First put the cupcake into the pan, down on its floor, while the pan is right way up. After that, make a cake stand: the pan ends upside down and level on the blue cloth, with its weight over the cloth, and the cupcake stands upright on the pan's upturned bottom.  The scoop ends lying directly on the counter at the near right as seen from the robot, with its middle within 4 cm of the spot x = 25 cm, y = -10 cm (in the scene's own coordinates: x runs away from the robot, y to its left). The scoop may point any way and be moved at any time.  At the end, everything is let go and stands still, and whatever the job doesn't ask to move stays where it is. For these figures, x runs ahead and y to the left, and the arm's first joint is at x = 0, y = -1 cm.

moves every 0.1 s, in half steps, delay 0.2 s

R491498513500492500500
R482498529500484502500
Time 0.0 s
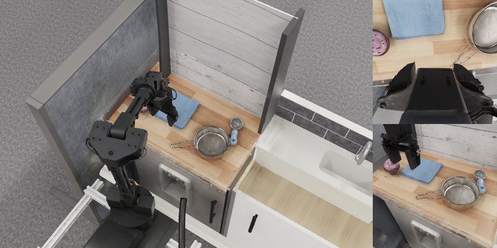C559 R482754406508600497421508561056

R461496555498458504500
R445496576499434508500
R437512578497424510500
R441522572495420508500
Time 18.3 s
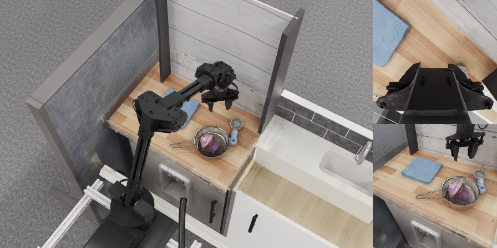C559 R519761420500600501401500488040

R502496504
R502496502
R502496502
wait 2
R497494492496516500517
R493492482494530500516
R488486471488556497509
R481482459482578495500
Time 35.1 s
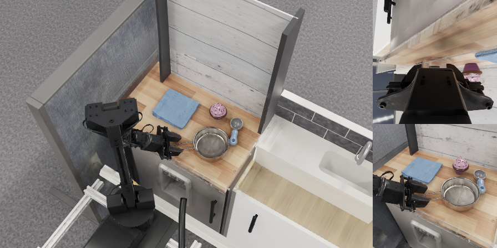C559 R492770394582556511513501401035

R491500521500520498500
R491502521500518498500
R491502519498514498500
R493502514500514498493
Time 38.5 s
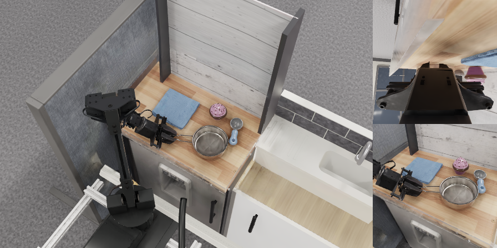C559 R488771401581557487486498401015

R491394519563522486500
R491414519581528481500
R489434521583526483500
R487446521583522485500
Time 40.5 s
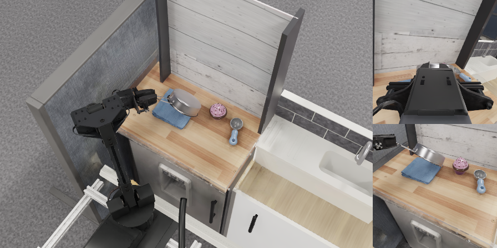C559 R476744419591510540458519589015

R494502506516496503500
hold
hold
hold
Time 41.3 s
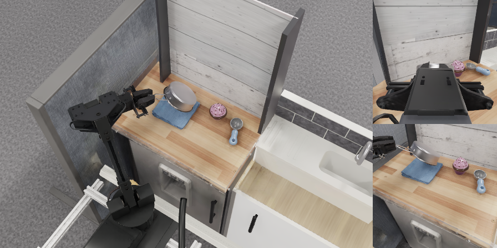C559 R475747420589506545455499590015

R488542493496500504500
R477548489493500509500
R475546488486498527500
R479546487477498544500
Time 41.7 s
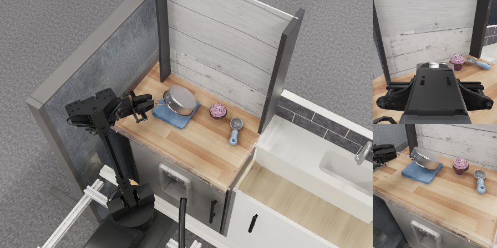C559 R473753419589506544456499590015

R487544487477500548500
R491542489479502549500
R492538495481502549500
R494538496481502549500
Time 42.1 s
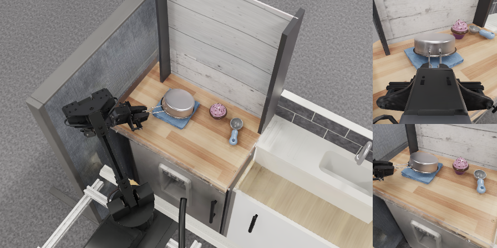C559 R468765417583537542454502589015

R498526496486502537500
R502514498494504524500
R502502500499504514518
R504496500503504508518
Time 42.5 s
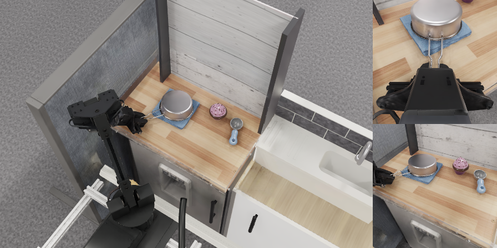C559 R466773417569563535453502588015

R502492502502502506511
R500492502
R500494502
R500494500
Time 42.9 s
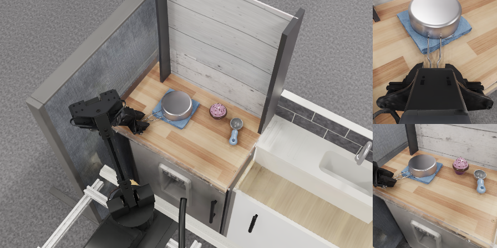C559 R467774417568566533454502589032

R502494500
hold
hold
hold
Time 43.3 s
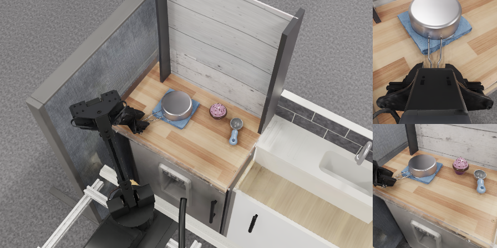C559 R467774417566567534455500589032

hold
R502486500
R504474500500502496500
R514442505506522504500
R525420510511540513500
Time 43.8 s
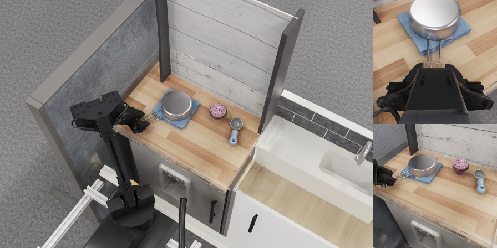C559 R467772417566567533454501589032

R551428515515562521511
R571444515518578527511
R591470510512584527512
R597484508508582526508
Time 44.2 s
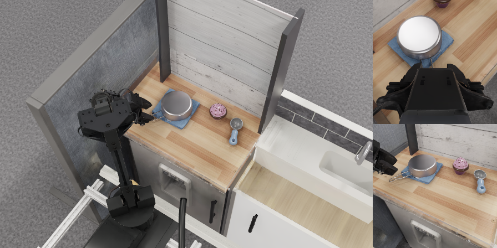C559 R473761416565574514486494599039

R599488508510582527510
R601492507514582531507
R603498507516580533500
R603508505516580533500
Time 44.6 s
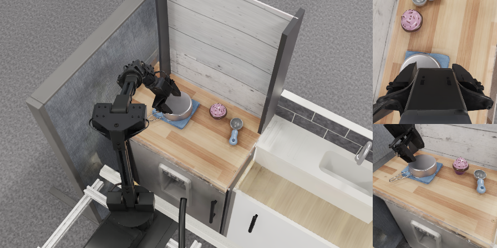C559 R490754419547588492544485588053

R602514503518580535500
R603518505522576537500
R588534504524564531500
R572550503524556527500
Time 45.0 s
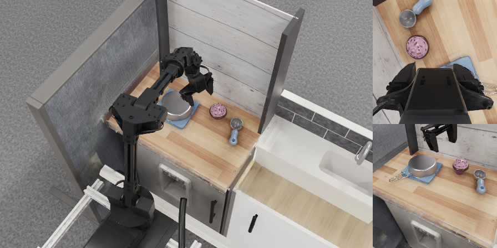C559 R508752422517598492586490550055

R536556496509532517500
R509552487494510506500
R497538492492502505500
R496524498492500505500
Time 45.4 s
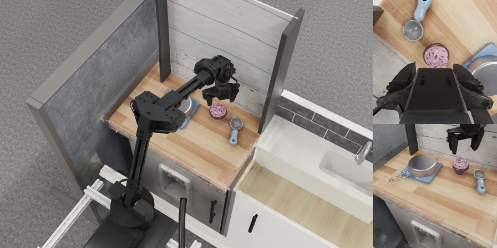C559 R520757422501600504598498521055

R496522498492500505500
R496520498494500502500
R496520498
R496520498494500504500
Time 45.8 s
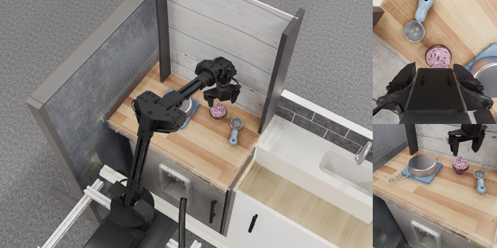C559 R520758422501600504598498520055

R498514498
R498508500
R498504500
hold
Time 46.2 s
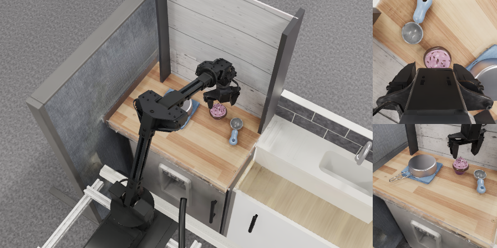C559 R520760422500600502598500520055

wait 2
R494510502500498498500
R492516503500496496500
R490520503
R492518501
R498516498
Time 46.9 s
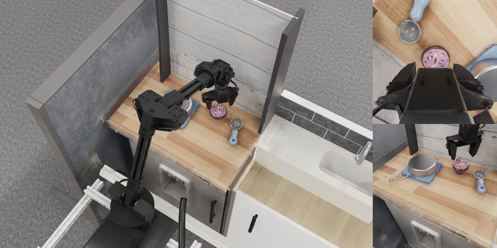C559 R519762423500600502598499521055

R500516498
R500512498
R500510498
R500514498
